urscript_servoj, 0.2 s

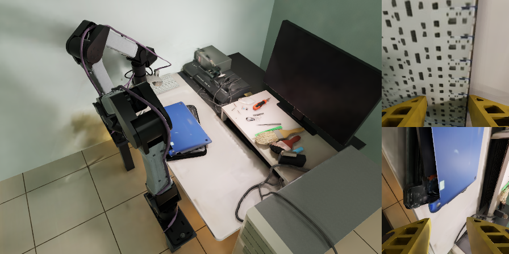R joints 95 94 59 -74 41 22, 91 -16 100, 68 -19 -71, 71 -9 70, 38. L joints 28 80 37 -44 -6 30, 175 342 15, 0 11 -99, -3 -99 -11, 43. Camera -123 -568 787, 36 58 -73, 84 -53 -1
servoj([1.6568, 1.6321, 1.0212, -1.2952, 0.7238, 0.3888]) # right
rq_move(152) # right
servoj([0.4923, 1.3928, 0.6494, -0.7695, -0.0965, 0.5203]) # left
rq_move(139) # left

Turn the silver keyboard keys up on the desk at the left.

rq_move(151) # right
servoj([0.4897, 1.3924, 0.6488, -0.7690, -0.0993, 0.5146]) # left
rq_move(137) # left
